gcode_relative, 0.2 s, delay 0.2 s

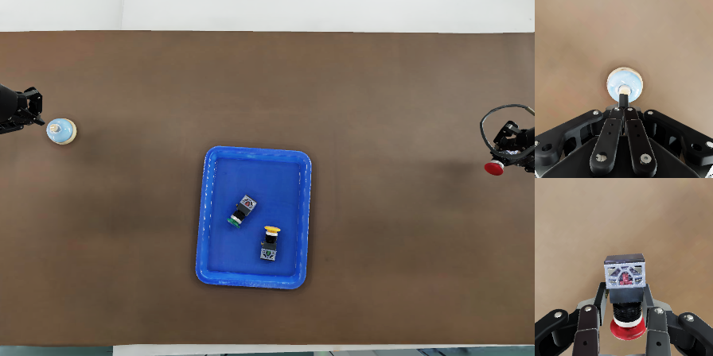R 580 -541 101, -2 2 -100, -69 -72 0, 37. L 668 518 94, -1 0 -100, 68 -73 -1, 1. Camera 446 5 866, 11 -1 -99, -1 -100 1

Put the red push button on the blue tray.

T1 G91 G1 X-3.8 Y28.7 Z-0.1 A-0.3 B-0.1 C-0.4 S0.0
T2 G91 G1 X0.0 Y0.0 Z0.0 A0.0 B0.0 C0.0 S0.0
